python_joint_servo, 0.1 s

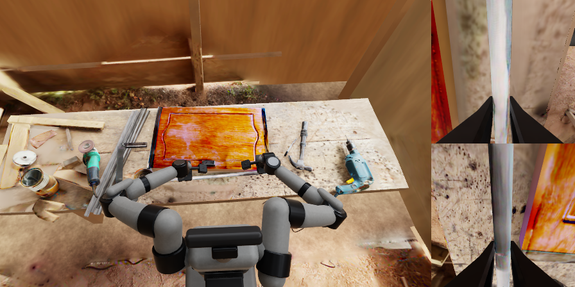R joints -20 60 -36 -123 -35 38 -82, 412 -231 82, -1 0 -100, 100 4 -1, 17. L joints -48 49 -70 -113 -8 55 -58, 395 155 81, -1 -1 -100, -100 -5 1, 17. Camera -109 20 1234, 52 -2 -85, -5 -100 -1
right.servo_j([-0.345, 1.041, -0.636, -2.148, -0.609, 0.656, -1.424])
right.gripper.move(0.017)
left.servo_j([-0.845, 0.862, -1.221, -1.965, -0.141, 0.959, -1.006])
left.gripper.move(0.017)

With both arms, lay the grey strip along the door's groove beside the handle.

right.servo_j([-0.409, 0.930, -0.682, -2.049, -0.648, 0.682, -1.452])
right.gripper.move(0.000)
left.servo_j([-0.859, 0.828, -1.190, -1.843, -0.179, 0.848, -1.060])
left.gripper.move(0.000)
